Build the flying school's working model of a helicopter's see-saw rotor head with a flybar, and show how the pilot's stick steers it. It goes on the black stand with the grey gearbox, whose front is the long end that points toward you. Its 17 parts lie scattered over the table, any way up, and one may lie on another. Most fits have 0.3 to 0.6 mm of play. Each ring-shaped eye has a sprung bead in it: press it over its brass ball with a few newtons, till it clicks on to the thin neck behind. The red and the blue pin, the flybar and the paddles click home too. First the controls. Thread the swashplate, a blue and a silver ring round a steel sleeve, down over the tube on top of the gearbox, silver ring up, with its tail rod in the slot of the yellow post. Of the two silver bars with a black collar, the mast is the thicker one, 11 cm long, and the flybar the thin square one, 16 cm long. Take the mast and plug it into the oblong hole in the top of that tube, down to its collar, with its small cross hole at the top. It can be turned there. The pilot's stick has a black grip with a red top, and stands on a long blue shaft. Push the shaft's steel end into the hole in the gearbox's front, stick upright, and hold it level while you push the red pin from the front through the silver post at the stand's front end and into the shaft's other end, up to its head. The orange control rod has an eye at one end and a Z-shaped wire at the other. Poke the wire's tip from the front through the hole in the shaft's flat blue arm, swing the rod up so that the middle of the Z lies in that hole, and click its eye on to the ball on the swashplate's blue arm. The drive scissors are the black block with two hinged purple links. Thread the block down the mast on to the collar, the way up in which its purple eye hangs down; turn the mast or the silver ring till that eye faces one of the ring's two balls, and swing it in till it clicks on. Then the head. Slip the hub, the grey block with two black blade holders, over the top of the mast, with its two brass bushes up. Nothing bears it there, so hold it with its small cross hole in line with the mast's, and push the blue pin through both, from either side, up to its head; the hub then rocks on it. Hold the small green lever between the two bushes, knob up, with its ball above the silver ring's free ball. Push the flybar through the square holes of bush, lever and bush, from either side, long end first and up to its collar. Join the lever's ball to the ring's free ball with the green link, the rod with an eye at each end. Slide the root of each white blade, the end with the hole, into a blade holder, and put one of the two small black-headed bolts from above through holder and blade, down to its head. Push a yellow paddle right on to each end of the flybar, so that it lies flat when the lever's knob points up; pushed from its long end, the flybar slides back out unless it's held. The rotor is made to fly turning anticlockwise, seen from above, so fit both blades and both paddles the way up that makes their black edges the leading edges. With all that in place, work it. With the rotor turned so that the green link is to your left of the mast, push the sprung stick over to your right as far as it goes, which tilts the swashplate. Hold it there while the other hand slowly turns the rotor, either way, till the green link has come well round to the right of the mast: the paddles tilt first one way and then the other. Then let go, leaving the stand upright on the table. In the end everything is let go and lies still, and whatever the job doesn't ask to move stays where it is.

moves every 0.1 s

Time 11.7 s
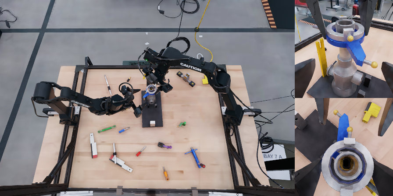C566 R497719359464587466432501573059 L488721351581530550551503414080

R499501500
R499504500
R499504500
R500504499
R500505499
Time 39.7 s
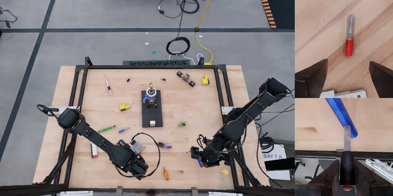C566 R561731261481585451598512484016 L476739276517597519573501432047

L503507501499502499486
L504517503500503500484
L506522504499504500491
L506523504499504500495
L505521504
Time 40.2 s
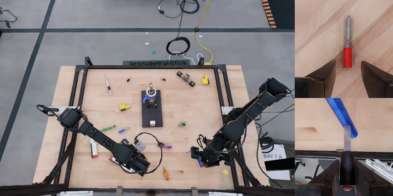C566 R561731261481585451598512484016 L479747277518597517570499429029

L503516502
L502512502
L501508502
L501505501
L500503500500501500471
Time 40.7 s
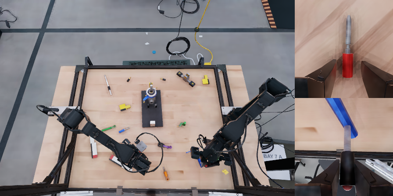C566 R561731261481585451598512484016 L480752278519597517570499428023

L500501500500501500471
L499501501500500500483
L500500500500500500488
L500500501500500500488
L500500500500500500488
L498495499
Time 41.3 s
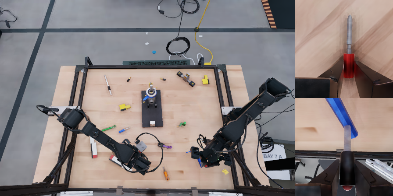C566 R561731261481585451598512484016 L480752278519597517569499428012

L497489498
L496480497
L495475496
L496478496
L497483496
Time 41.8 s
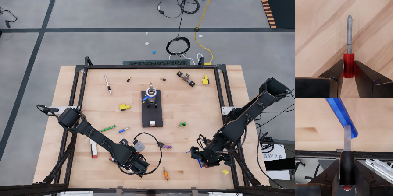C566 R561731261481585451598512484016 L478744277519597516569499427012

L499492498
L500497499
hold
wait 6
R493498503500501499490 L505500506501501497490
R487497506 L509502510502503493490
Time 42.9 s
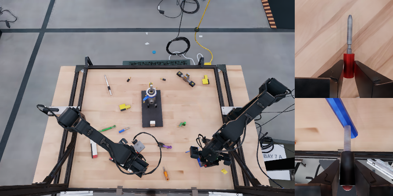C566 R560730262481585451598512483016 L478742277520597517569498427012

R474492513500502498490 L518502523506506486490
R465489519500503498490 L525502531508509481490
R460486525499504497490 L524500541512508478490
R459486528499504497490 L520497546514507477490
R460486532498505498490 L511492549516504478490
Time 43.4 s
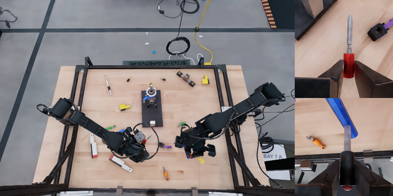C566 R541724273482585451597507476016 L488742296554579528556491418012

R461487535497505499490 L505489551517502479490
R464487537496505499490 L496487550516499481490
R466487539496505499490 L490486548515497483490
R469487541496505499490 L489488540514496488490
R472488542496505500490 L490490533511496490490
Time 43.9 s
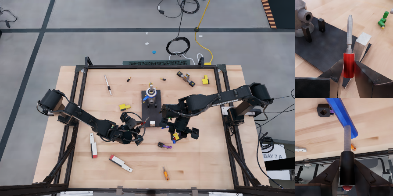C566 R523718292479582447594503467016 L486736318572551547556497417012

R476490540496505501490 L495494528510496492490
R478492539496505501490 L499497527509495492490
R477496534496504501490 L501500528510494493490
R475500531497503501490 L501502530510493494490
R471506531497503502490 L500502523508494495490
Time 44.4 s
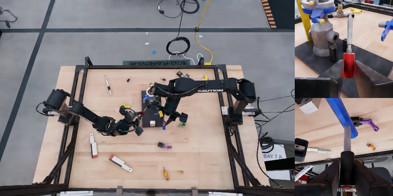C566 R511716310473578444591502459016 L485736332572533560563503423012

R468509534497504502490 L500501515505496497490
R471512532497504502490 L500500506
R475511530497503502490 L500500502
R484509520498502501490
R490505513
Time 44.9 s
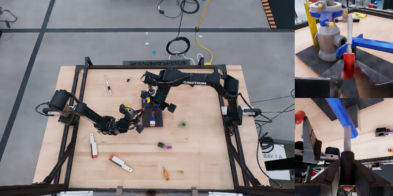C566 R499721324468575442589502454016 L485736335572530563565504424012

R496503505
R498501502
hold
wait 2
R499500497499500501490
R498499496
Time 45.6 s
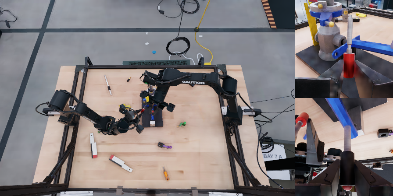C566 R498722324467574441589503454016 L485736335572530563565504424012

R498499496
R499499498
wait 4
R500500501
R500500501501500499490
R500500502
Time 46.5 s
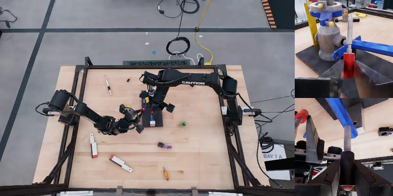C566 R498721323467574441589503454016 L485736335572530563565504424012

R500501503
R500502503502500500490
R500504503503500500490
R500505502506500500490
R500507499507500500490
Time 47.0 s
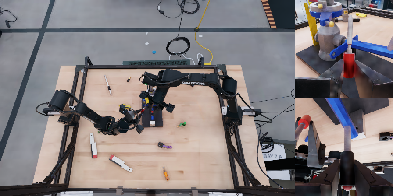C566 R498723324468578446589505455016 L485736335572530563565504424012

R500508497508500500490
R500508497508500500490
R500505498505500500490
R500504499505500500490
R500505500505501500490
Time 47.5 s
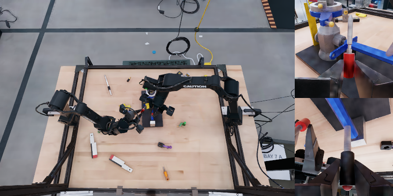C566 R498726323468583454589510456016 L485736335572530563565504424012

R500505500505501500490
R500503502504500500490
R500503503503500500490
R500501503
R500501504
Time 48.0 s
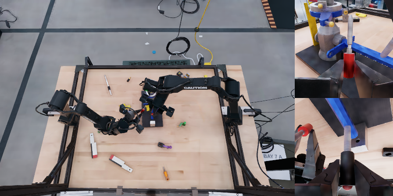C566 R498727324467585459589513455016 L485736335572530563565504424012

R500500502
hold
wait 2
L499497493498502500490
L499494485496505500490
L496489469492509499490
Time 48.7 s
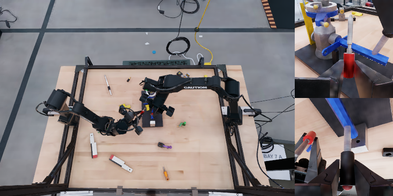C566 R498727325467585459589513455016 L485735332573531561563503422012

L492485457488512499490
L486483452486514501490
L482483452486514502490
L481486460488512502490
L482488468490510502490
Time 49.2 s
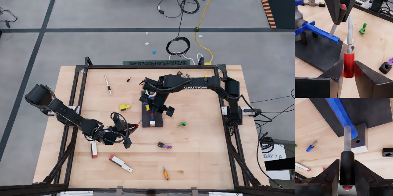C566 R498727324467585459589513456016 L477727309584544533544484411012

L488493479492506502490
L492496485494503502490
L502498491492499502490
L508500493490496502490
L517504493485491503490
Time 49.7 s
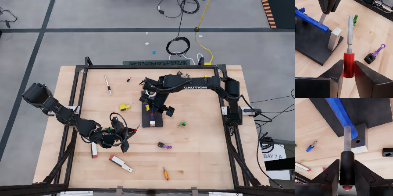C566 R498727324467585459589513456016 L477726303582551526545473415012

L523505492482487504490
L527508492479483505490
L527510493477481506490
L526511495477479506490
L525512497478478506490
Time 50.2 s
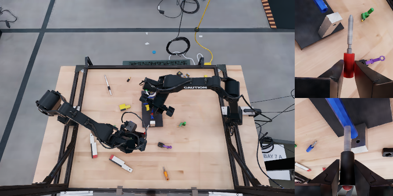C566 R498727324467585459589513456016 L490731300567569528571453448012

L522513499480477506490
L520514499481476506490
L517514501483477505490
L516512501484478504490
L510509501489484503490
